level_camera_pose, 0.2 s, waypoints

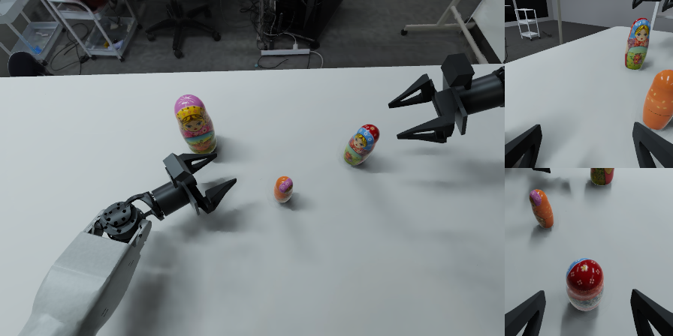R 275 408 302, -85 53 0, 0 0 100, 70. L -82 480 232, 81 14 57, 58 0 -82, 75. Camera 559, -3 90 44, 100 3 0
R569602325415553500500500600070 L480620308581514557558500418075

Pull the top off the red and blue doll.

R560612325416554501501500600071 L480620308581514557558500418076
